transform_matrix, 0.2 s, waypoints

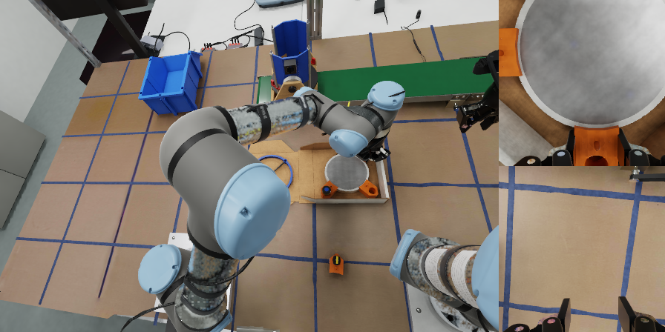R 417 -416 178, 0 0 -100, 12 -99 0, 47. L 411 -169 27, -2 2 -100, 68 73 0, 38. Camera -2 2 859, 40 24 -89, 9 -97 -22
right matrix: 0.993 0.122 0.004 0.417 0.122 -0.993 0.002 -0.416 0.004 -0.001 -1.000 0.178; gripper: 0.047
left matrix: -0.729 0.685 -0.017 0.411 0.684 0.729 0.016 -0.169 0.024 0.000 -1.000 0.027; gripper: 0.038

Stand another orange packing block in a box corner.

right matrix: 0.994 0.112 0.001 0.418 0.112 -0.994 0.000 -0.417 0.001 0.000 -1.000 0.178
left matrix: -0.729 0.684 -0.019 0.411 0.684 0.729 0.017 -0.168 0.025 0.000 -1.000 0.025; gripper: 0.000
